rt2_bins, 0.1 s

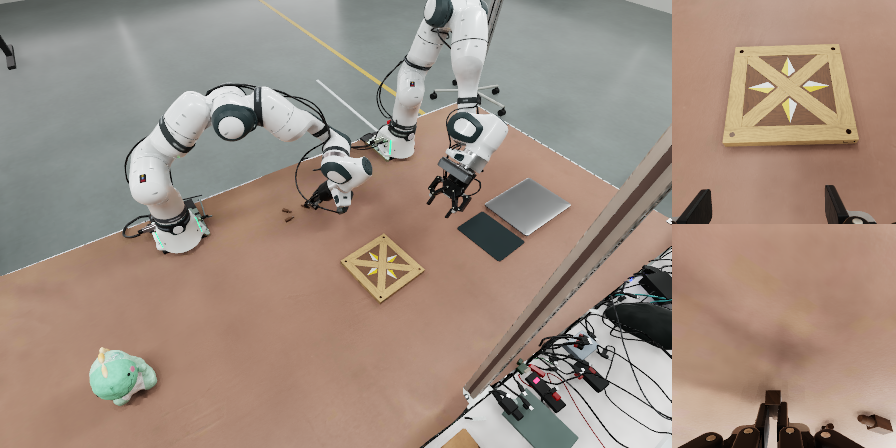R 88 -31 21, -51 -44 -74, 66 -76 -1, 10. L 496 270 177, 6 -62 -79, -100 -10 0, 80. Camera 1061 -512 1104, -56 36 -75, 53 85 1

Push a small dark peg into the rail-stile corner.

0 128 128 136 128 129 129 255 128 128 128 128 128 128 28
